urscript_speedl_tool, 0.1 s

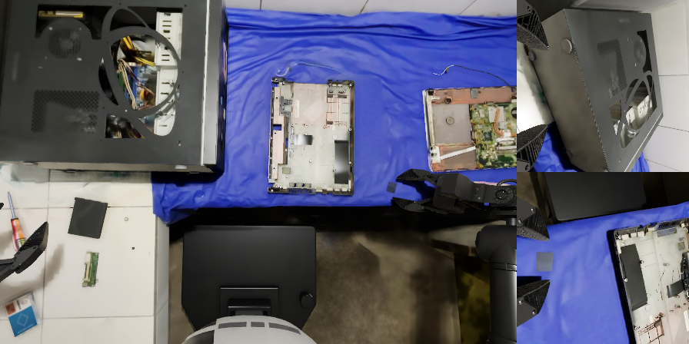R 409 809 22, -49 86 13, 26 0 97, 52. L -445 604 -28, 32 56 77, 92 0 -39, 92. Camera 843, 3 100 8, 100 -3 0

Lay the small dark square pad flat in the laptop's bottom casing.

speedl(in_tool([-0.009, -0.002, 0.012, 0.00, 0.00, 0.00]), a=5) # right
rq_move(114) # right
speedl(in_tool([0.000, 0.000, 0.000, 0.00, 0.00, 0.00]), a=5) # left
rq_move(0) # left
